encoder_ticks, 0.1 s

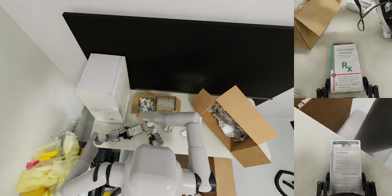R joints 87 -3 -127 -78 10 -52 66, 220 -39 23, -45 -28 -85, -54 84 0, 63. L joints 37 48 -4 -113 -17 7 -45, 279 182 26, 37 -73 -58, -89 -45 0, 70. Camera 60 40 1164, 44 1 -90, 6 -100 2
3036,2009,598,1165,2161,1461,2804,63,2467,2599,2007,764,1856,2131,1541,70

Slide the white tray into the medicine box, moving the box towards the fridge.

3066,2021,602,1137,2192,1472,2812,53,2444,2617,2024,770,1859,2117,1505,57
